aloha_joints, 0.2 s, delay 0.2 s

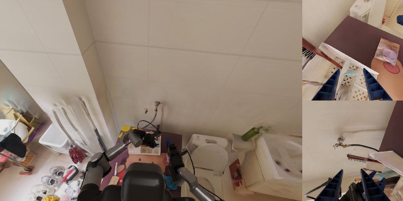R joints -8 -57 31 -127 31 36 79, 474 -173 204, 95 26 -17, -17 -2 -98, 37. L joints -61 23 -43 -74 62 55 107, 507 -92 112, 34 -61 -72, -89 -46 -2, 47. Camera -69 -50 1229, 68 2 -73, 6 -100 3
[-1.070, 0.397, -0.747, -1.288, 1.084, 0.952, 1.867, 0.46, -0.135, -0.990, 0.549, -2.214, 0.541, 0.624, 1.375, 0.36]

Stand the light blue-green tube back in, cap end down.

[-1.067, 0.419, -0.741, -1.326, 1.084, 0.969, 1.848, 0.49, -0.135, -0.990, 0.549, -2.214, 0.541, 0.624, 1.375, 0.37]
